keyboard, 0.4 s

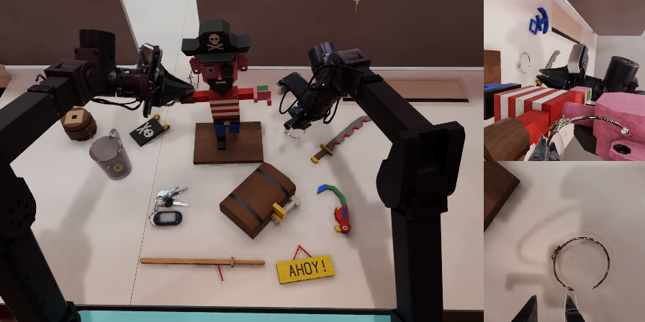R 138 628 519, -27 94 20, 76 8 65, 17. L -119 481 497, 89 37 28, 36 -93 8, 2. Camera 690, -1 84 54, 100 1 0

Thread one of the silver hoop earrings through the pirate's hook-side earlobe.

R> x1 L> f1 s1 x2
